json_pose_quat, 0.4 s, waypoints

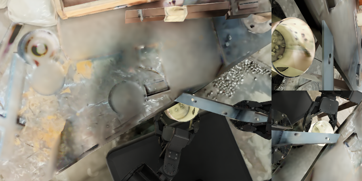R 130 -163 15, 34 48 -81, 82 -58 0, 36. L 209 -40 -100, 70 -53 -47, -61 -80 -1, 94. Camera 208 134 861, 9 -6 -99, -34 -94 2
{"right": {"position": [0.130, -0.163, 0.015], "rotation": [0.144, -0.843, -0.438, -0.277], "gripper": 0.036}, "left": {"position": [0.209, -0.040, -0.100], "rotation": [0.162, 0.812, -0.276, 0.488], "gripper": 0.094}}

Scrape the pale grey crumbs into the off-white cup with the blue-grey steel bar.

{"right": {"position": [0.132, -0.160, 0.027], "rotation": [0.148, -0.839, -0.444, -0.276], "gripper": 0.000}, "left": {"rotation": [0.162, 0.812, -0.275, 0.488], "gripper": 0.052}}
